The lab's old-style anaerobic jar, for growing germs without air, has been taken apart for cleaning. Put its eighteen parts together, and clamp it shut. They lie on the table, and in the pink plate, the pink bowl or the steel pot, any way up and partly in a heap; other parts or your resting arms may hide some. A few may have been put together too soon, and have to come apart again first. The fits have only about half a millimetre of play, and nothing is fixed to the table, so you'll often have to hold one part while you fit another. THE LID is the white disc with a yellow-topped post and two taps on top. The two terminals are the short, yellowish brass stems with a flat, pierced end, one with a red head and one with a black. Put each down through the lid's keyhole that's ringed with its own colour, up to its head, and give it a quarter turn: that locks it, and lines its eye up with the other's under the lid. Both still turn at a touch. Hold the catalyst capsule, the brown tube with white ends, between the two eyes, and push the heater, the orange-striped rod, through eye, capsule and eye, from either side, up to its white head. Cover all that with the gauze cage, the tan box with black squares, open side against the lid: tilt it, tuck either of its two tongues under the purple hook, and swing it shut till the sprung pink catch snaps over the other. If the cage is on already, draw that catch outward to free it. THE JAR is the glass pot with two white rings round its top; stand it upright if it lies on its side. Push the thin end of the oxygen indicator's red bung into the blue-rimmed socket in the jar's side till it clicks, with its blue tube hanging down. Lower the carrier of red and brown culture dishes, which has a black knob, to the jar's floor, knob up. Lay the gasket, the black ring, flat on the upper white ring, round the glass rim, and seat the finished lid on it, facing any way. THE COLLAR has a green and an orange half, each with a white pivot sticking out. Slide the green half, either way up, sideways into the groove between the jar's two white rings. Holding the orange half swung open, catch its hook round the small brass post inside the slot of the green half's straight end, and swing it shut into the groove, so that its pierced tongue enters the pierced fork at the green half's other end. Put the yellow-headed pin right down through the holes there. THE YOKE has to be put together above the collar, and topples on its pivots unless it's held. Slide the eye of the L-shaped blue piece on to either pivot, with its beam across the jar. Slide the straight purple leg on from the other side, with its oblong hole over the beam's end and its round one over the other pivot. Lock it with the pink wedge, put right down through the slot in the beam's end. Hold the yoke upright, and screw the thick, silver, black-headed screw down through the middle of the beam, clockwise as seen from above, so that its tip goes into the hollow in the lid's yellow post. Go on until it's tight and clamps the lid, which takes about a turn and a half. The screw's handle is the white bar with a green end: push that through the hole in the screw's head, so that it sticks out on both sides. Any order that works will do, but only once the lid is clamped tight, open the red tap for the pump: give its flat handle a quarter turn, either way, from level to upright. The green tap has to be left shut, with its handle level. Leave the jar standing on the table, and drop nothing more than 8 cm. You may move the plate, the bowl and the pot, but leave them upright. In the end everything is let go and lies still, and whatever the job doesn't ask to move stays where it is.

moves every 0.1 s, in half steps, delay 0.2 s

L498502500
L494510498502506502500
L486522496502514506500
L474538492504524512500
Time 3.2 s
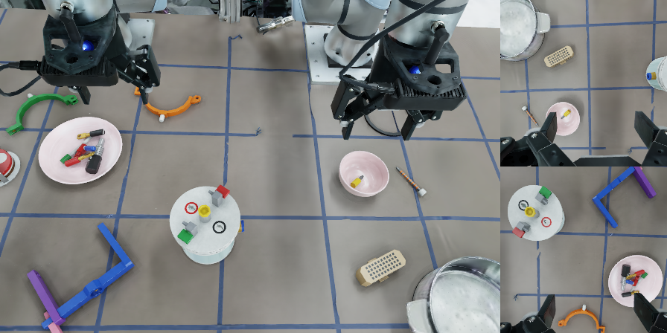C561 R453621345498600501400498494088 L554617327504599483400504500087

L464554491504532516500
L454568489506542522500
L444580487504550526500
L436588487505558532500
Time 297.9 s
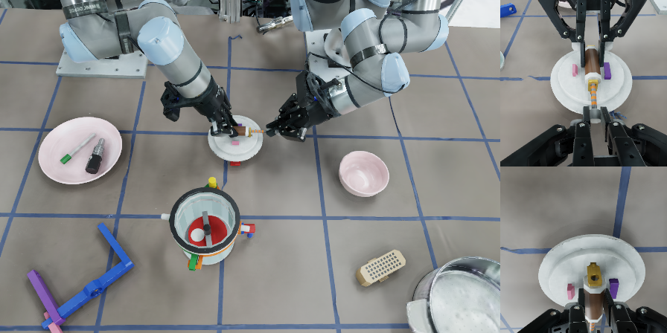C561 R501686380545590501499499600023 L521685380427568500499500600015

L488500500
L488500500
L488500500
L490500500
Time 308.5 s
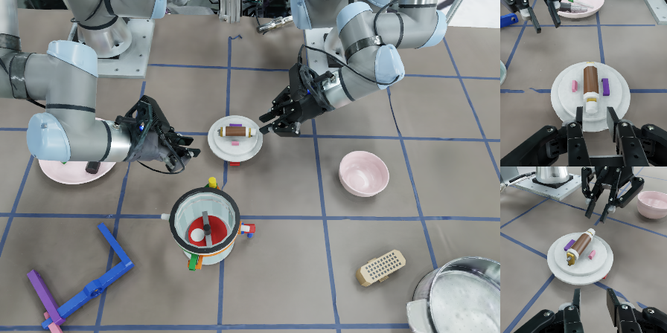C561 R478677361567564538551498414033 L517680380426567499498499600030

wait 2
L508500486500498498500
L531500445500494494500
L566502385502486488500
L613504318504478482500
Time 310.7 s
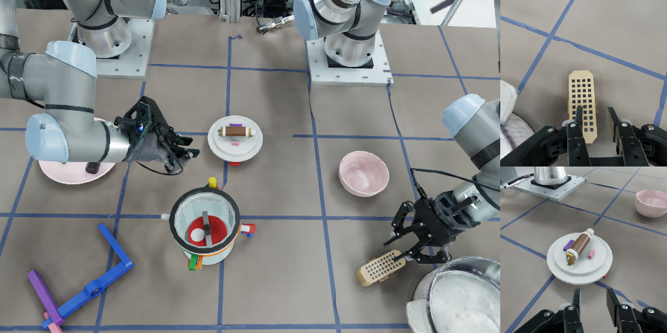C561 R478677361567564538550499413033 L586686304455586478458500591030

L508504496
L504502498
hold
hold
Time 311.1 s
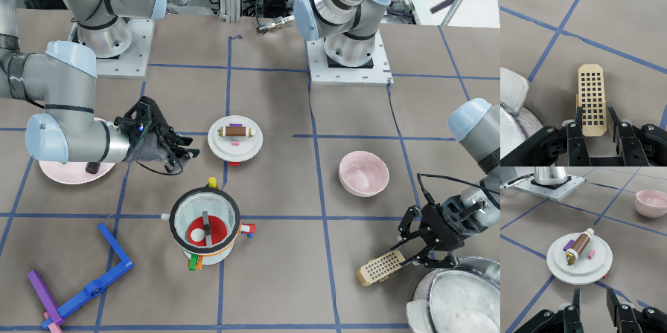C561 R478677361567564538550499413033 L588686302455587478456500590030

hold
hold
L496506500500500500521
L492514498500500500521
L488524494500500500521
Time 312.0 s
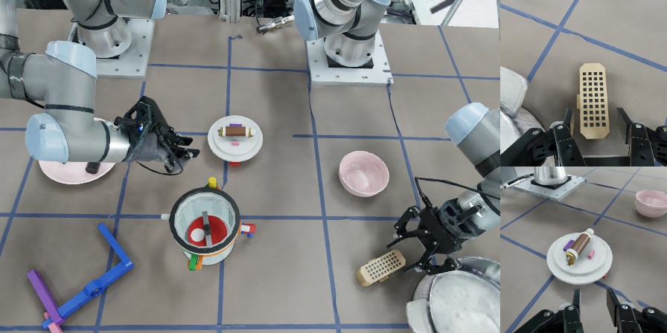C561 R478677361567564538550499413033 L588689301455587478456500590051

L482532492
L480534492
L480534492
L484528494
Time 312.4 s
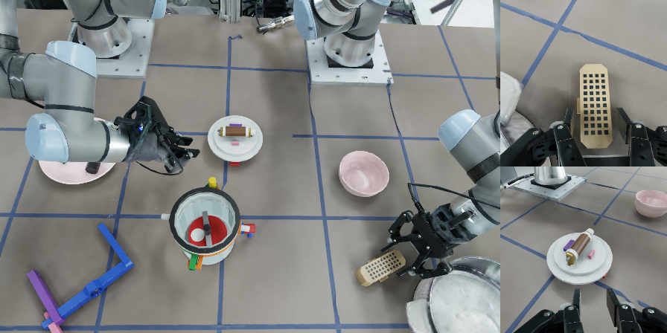C561 R478677361567564538550499413033 L586692300455587478456500590051

L486522496
L488518496
L490514498
L492510500
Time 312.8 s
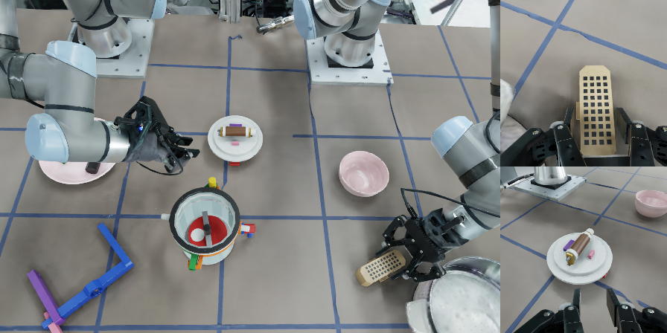C561 R478677361567564538550499413033 L584696299455587478456500590051

L496506500500500500460
L496502500500500500460
L498502502500500500460
hold
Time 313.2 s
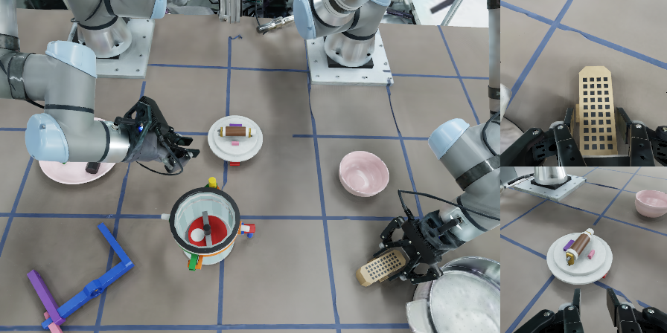C561 R478677361567564538550499413033 L583697299455587478456500590051

L498500502500500500462
L498500502500500500462
L496488502500500500462
L494478504
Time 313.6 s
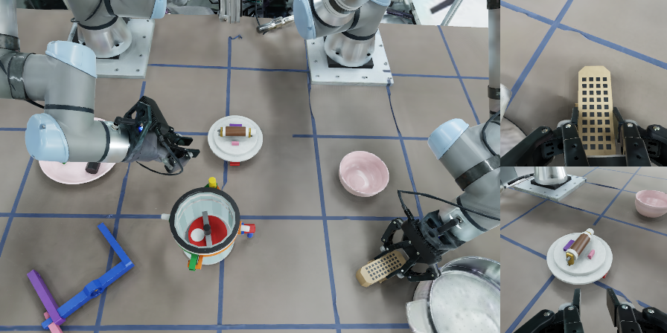C561 R478677361567564538550499413033 L583697299455587478456500590039

L494476504
L494466504
L494460504
L494460504
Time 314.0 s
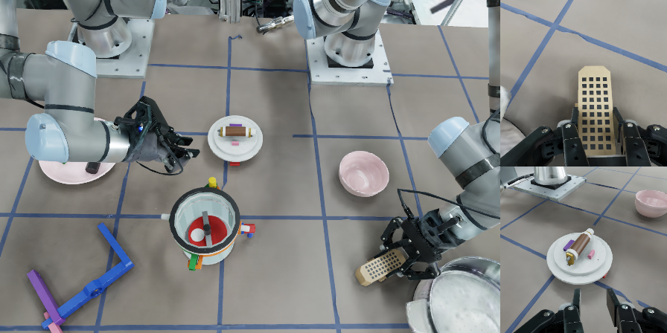C561 R478677361567564538550499413033 L583696299455587478456500590039

L492456504
L492452504
L494460504
L496470502
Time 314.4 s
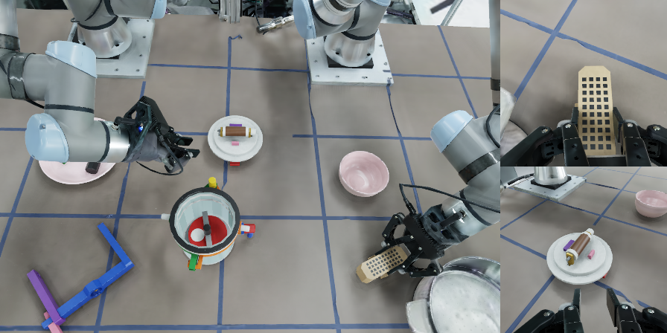C561 R478677361567564538550499413033 L582692300455587478456500590039

L498480500
L500488500
L500492498
L500494498
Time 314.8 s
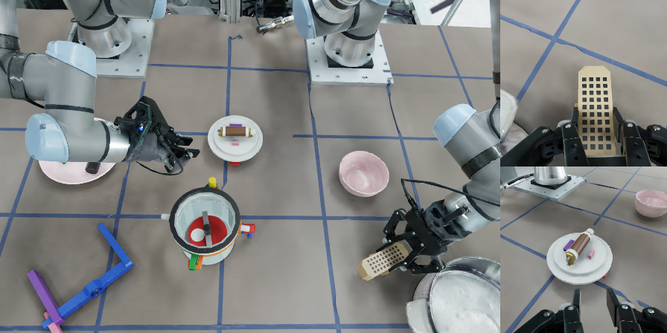C561 R478677361567564538550499413033 L581688300455587478456500590039

L500496498
hold
hold
hold
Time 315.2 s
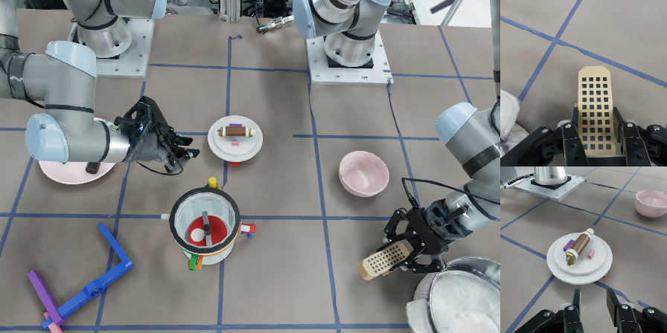C561 R478677361567564538550499413033 L581687300455587478456500590039

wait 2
L478492512498502500490
L423470545494510498490
L348440598490520494490
L273414666484532492490
L302426649486528492490
L273422702482534492490
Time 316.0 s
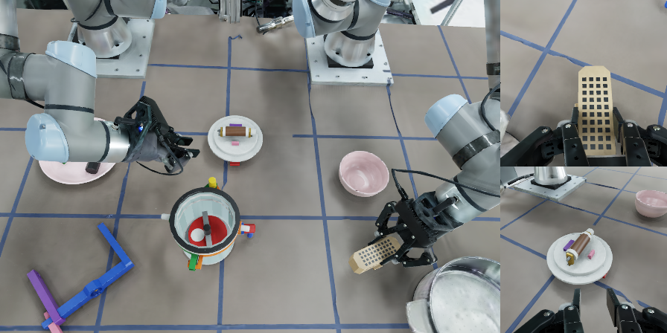C561 R478677361567564538550499413033 L573684305455587478459502591039

L334446657486526494490
L315446703482530494490
L365462658486524496490
L353464694484528496490
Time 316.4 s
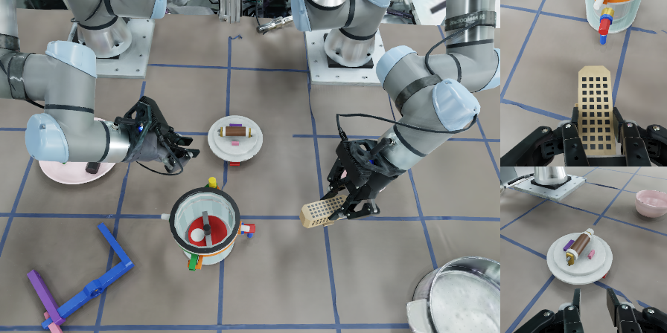C561 R478677361567564538550499413033 L548674325455587478471510595039

L363472704484528496490
L385480686486524496490
L418488639488518498490
L451494589492510498490
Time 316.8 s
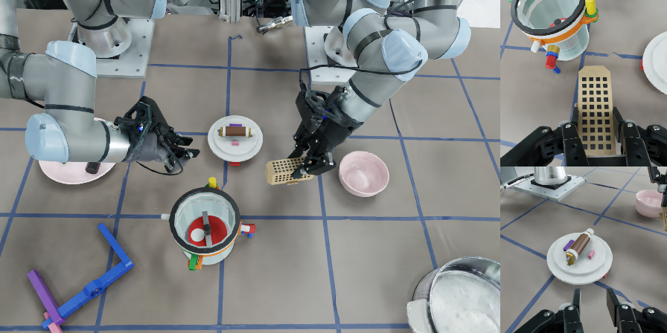C561 R478677361567564538550499413033 L530670347454586477483517597039

L475498548496506500490
L488500524
L496500512
L498502506
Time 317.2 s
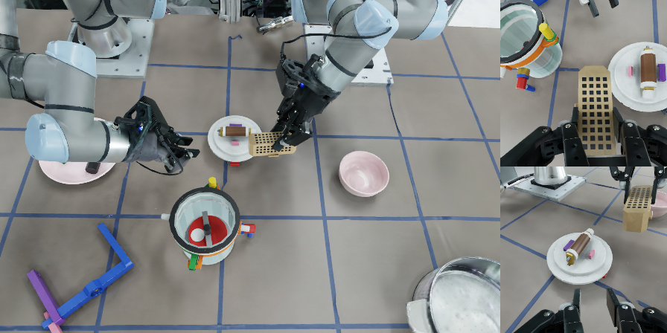C561 R478677361567564538550499413033 L522668361453585476488521597039

hold
hold
hold
hold
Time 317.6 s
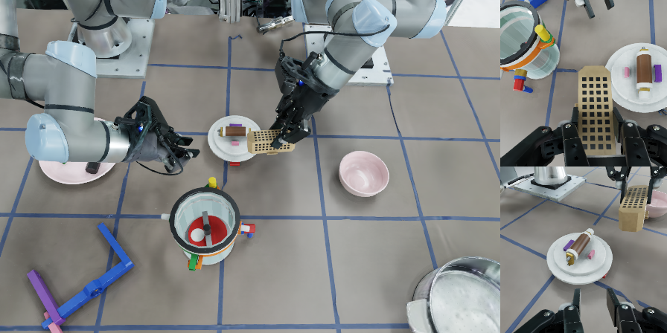C561 R478677361567564538550499413033 L522668362453585476489521597039

L472508520498504498490
L415524573492512498490
L364538632486520500490
L356540650486522500490
L386532626488518502490
L427520587492512502490
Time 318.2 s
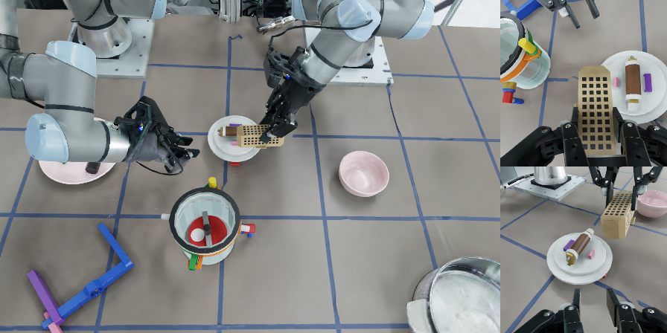C561 R478677361567564538550499413033 L514671369452585476493524597039

L461510549496506500490
L482506524
L492502510
L498502504
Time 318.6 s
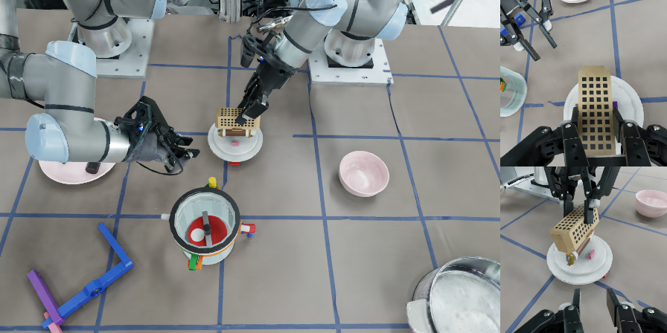C561 R478677361567564538550499413033 L503674381450583476499528596039

hold
hold
hold
hold
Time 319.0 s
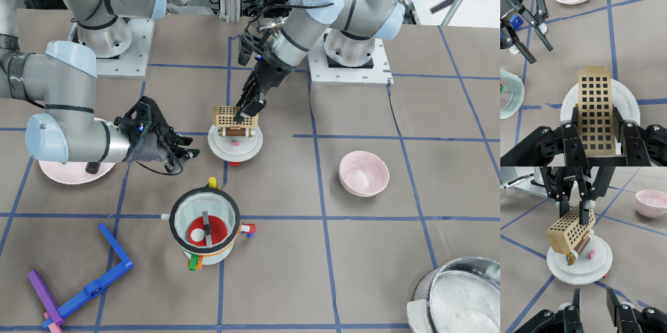C561 R478677361567564538550499413033 L502674382451583476499528596039

L502504498
L502510498
L502516496
L502520496
L502518496
L502518496
L502518494
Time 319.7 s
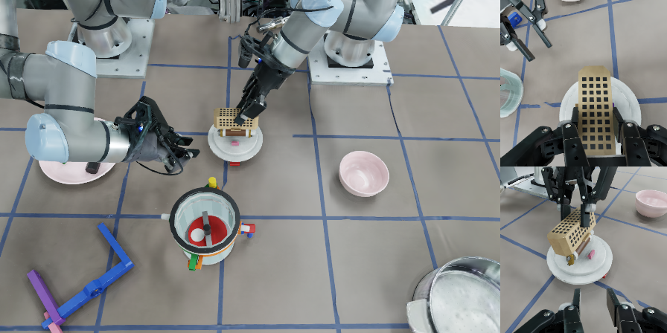C561 R478677361567564538550499413033 L502676382451584476499527596039

L500518494
L500514496
L500512496
L500512496
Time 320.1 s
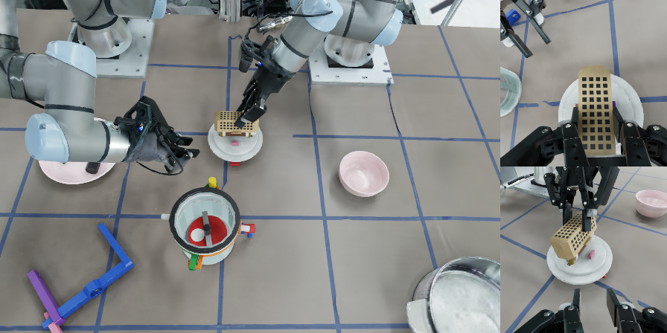C561 R478677361567564538550499413033 L502678381451584476499527596039

L498512496
L498510496
L498508496
L498508496
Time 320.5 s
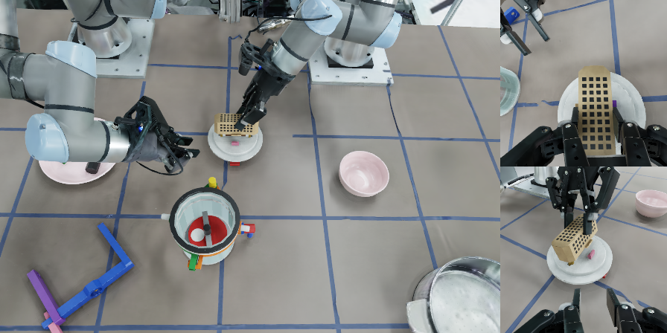C561 R478677361567564538550499413033 L502679381451584476499527596039

L498508496
L498508496
L498506496
L498506496
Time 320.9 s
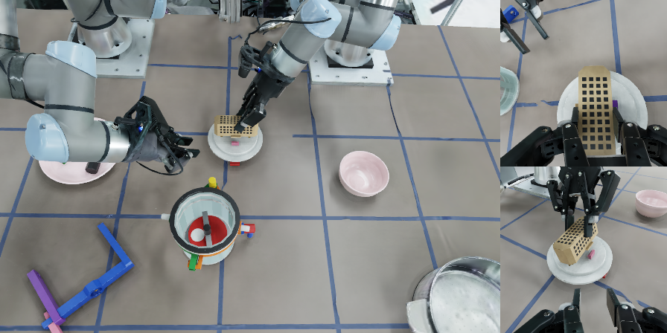C561 R478677361567564538550499413033 L502681380451584476499527596039

L498506496
L498506496
L498504496
L500504496
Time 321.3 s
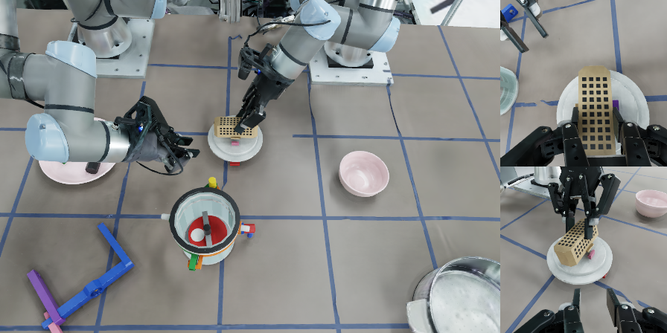C561 R478677361567564538550499413033 L502682380451584476499527596039

L500504498
L500506498
L500504498
L498506498
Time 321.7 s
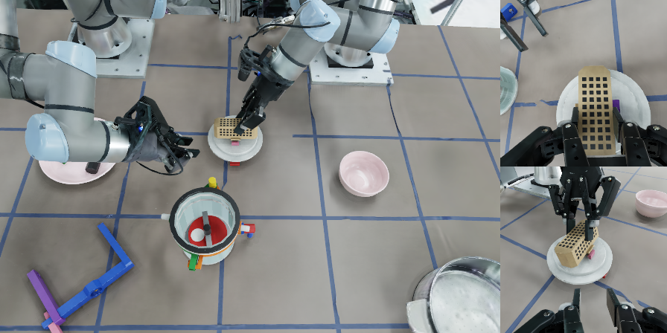C561 R478677361567564538550499413033 L502682380451584476499527596039

L498506498
L498504500
hold
hold
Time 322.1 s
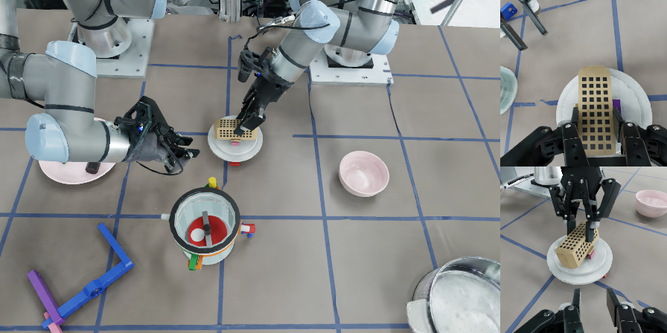C561 R478677361567564538550499413033 L502683379451584476499527596039

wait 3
L500500502502500502490
hold
L500500504
hold
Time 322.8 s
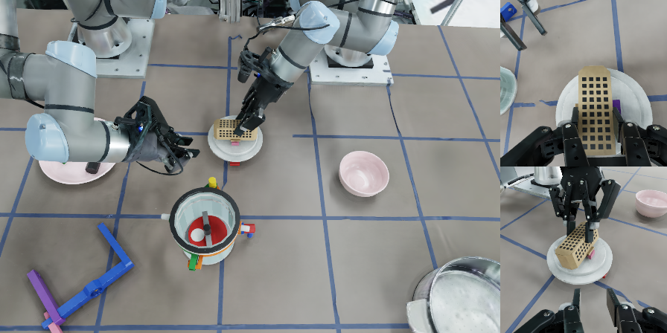C561 R478677361567564538550499413033 L502683380451584476499527596039

L502500504
L500500504
hold
hold
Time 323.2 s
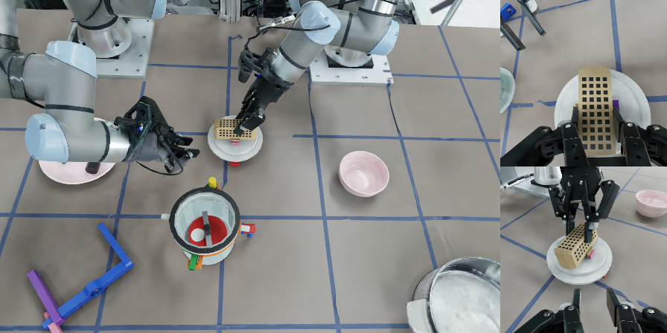C561 R478677361567564538550499413033 L502683380450583476499527596039

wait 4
L502500500504500500490
L502500500506500500490
L500502500510500500490
L500502500514500500490
L500502500514500500490
L500504500516500500490
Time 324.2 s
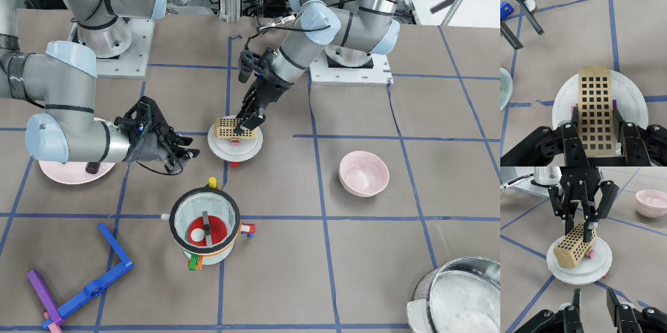C561 R478677361567564538550499413033 L502683381450584478499524597039

L500504498516500500490
L500504498516500500490
L500504496516500500490
L500504496516500500490
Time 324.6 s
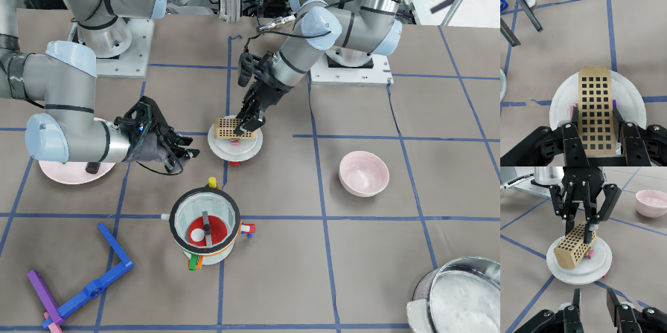C561 R478677361567564538550499413033 L502684381450585484499518598039

L500504496516500502490
L500504496516500502490
L500504496516500502490
L500504496516500500490
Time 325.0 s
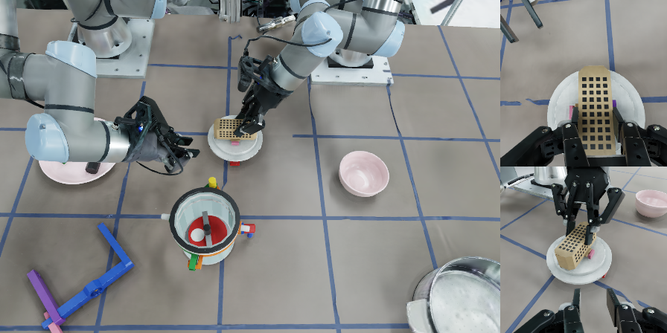C561 R478677361567564538550499413033 L502684380451586489499512599039

L500504496514500500490
L500504496514500500490
L500504496514500500490
L500504496512500500490
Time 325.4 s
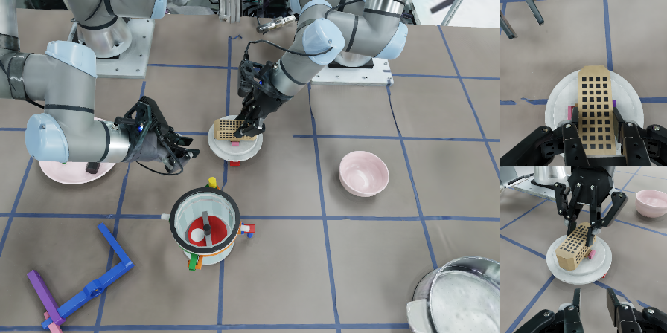C561 R478677361567564538550499413033 L502684380450587495499505600039

L500502498510500500490
L500502498506500500490
hold
hold
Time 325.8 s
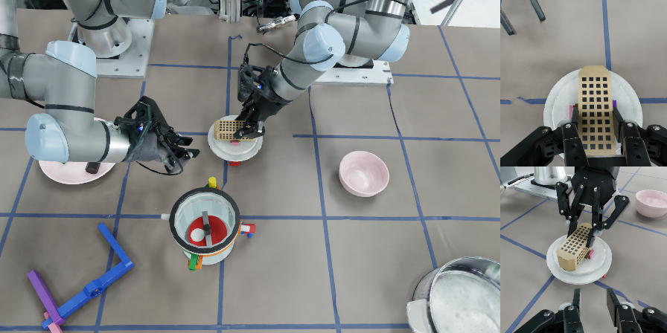C561 R478677361567564538550499413033 L502685380451587499499500600039

hold
hold
hold
hold
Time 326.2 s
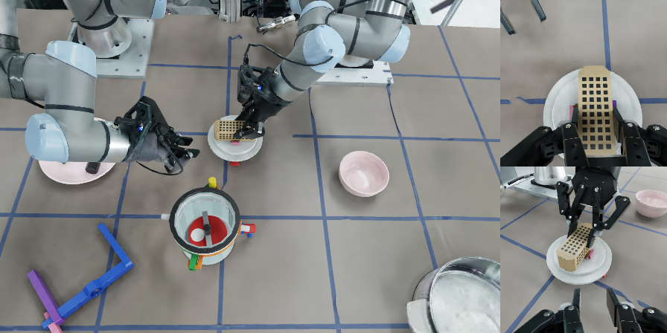C561 R478677361567564538550499413033 L502685380451587500499499600039

L502502498500500500537
L502502498500500500537
L502502498500500500537
L502502500500500500537
L500500498500500500530
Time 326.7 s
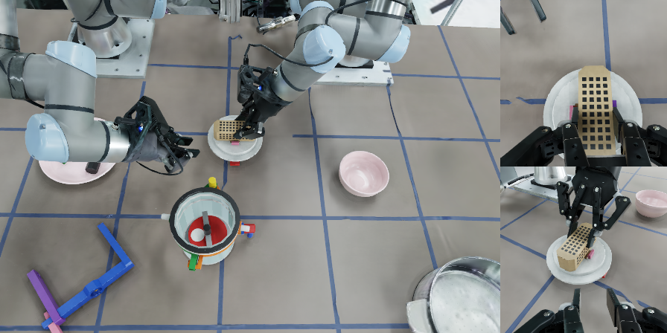C561 R478677361567564538550499413033 L502685380450587500499499600042

L500500500500500500515
hold
hold
hold
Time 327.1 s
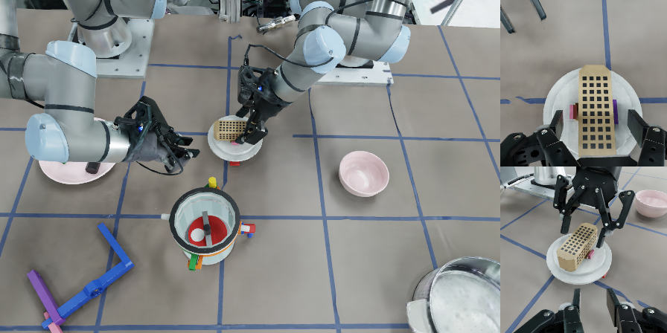C561 R478677361567564538550499413033 L502685380451587500499499600075

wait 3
L500502500500502490500
L498506500500502480500
L498508500499502466500
L496512500499500454500
L496514500499500446500
L496514500497500440500
L496514500497500440500
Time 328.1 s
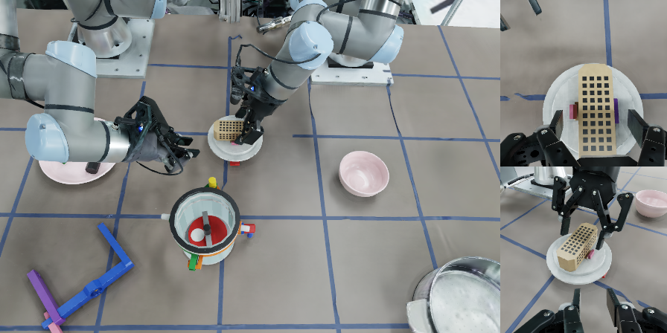C561 R478677361567564538550499413033 L502686380461592501499499600075

L496514500497502440500
L496516500499502450500
L496516500499502460500
L498516500500500472500
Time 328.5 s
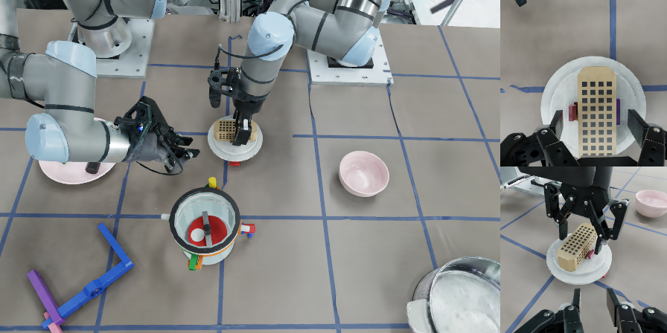C561 R478677361567564538550499413033 L502688380485599500499500600075

L498514500500500484500
L500510500500500490500
L500508500
L500504500500500498460
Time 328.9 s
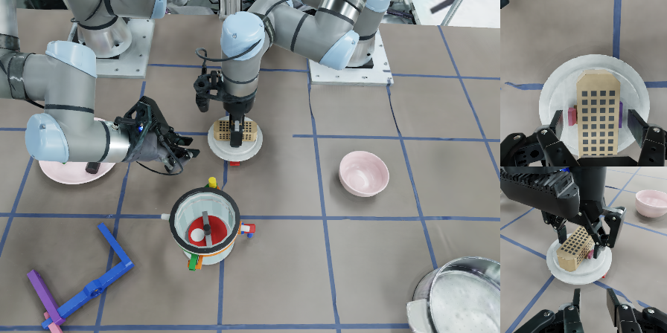C561 R478677361567564538550499413033 L501690380499600500500500600075

L500502500500500500460
L500502500500500500460
hold
L500500500500500500460
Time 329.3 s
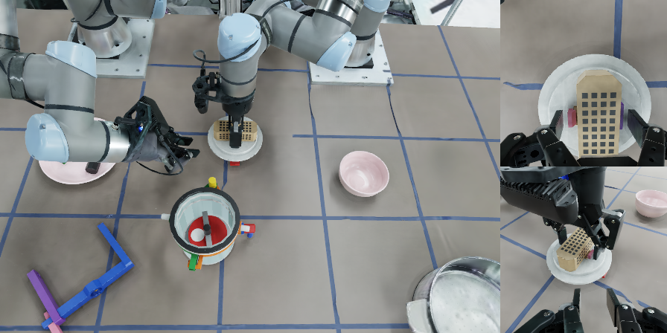C561 R478677361567564538550499413033 L501690380500600500500500600069

L500498502500500500460
L500486502500500500460
L500476502
L500464502
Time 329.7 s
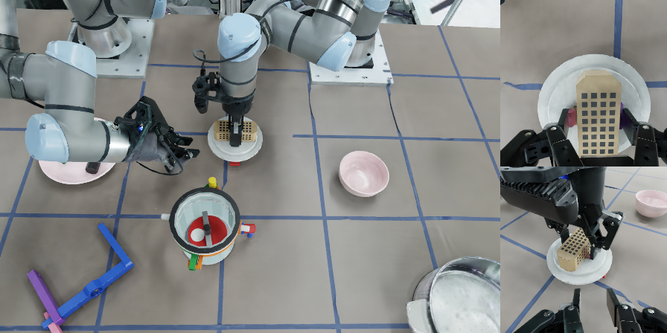C561 R478677361567564538550499413033 L501690380500600500500500600062

L498456500
L498460500
L498458498
L498458498
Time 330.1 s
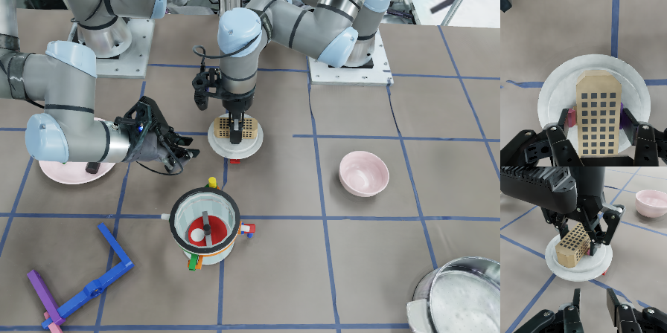C561 R478677361567564538550499413033 L501687380500600500500500600062

L500466498
L500476500
L500484500
L500490500
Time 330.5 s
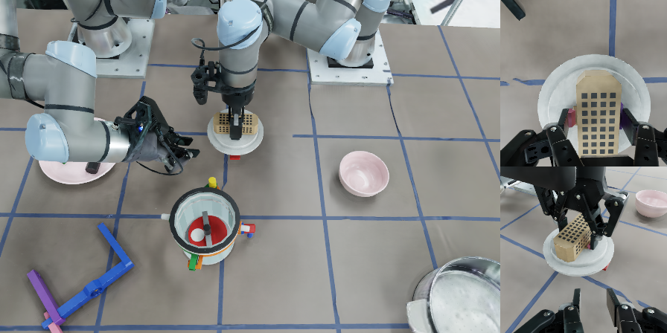C561 R478677361567564538550499413033 L501683380500600500500500600062

L500494500
L498496498
hold
hold
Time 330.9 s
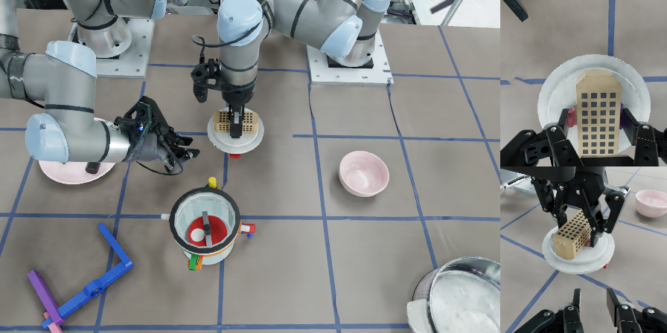C561 R478677361567564538550499413033 L501682380500600500500500600062

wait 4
L500496498496502504490
L498484488488506512490
L494464474474514524490
L493438460461524535490
L493410450445534543490
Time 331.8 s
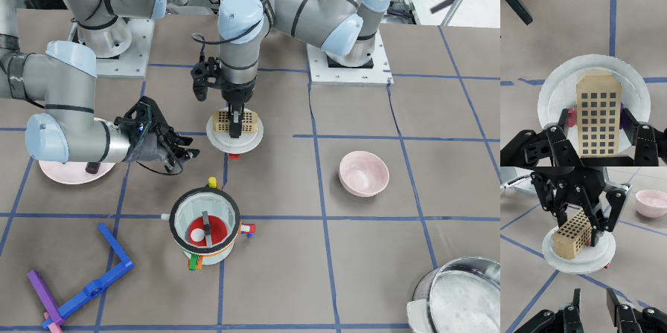C561 R478677361567564538550499413033 L501681379498600498501502600062

L497386450431540547490
L501368456421544545490
L507362468419542539490
L512370480422538531490
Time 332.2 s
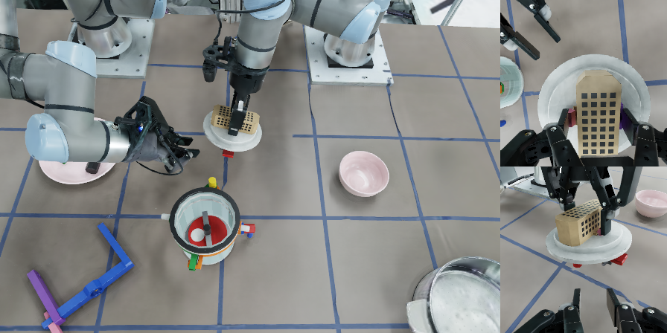C561 R478677361567564538550499413033 L500671374480596479510523597062

L512396490438530521490
L510430496458520513490
L506458500474512506490
L504480500488506502490
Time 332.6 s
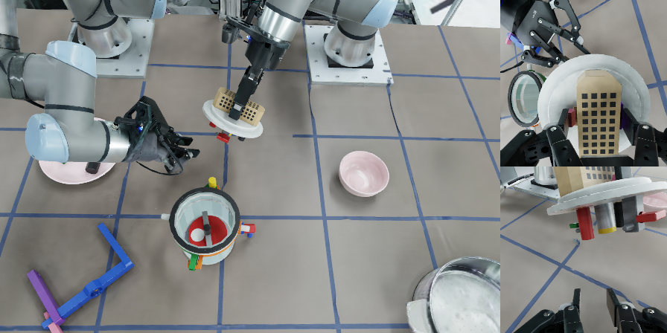C561 R478677361567564538550499413033 L501656370462581456519554582062

L502490502494502502490
hold
hold
hold
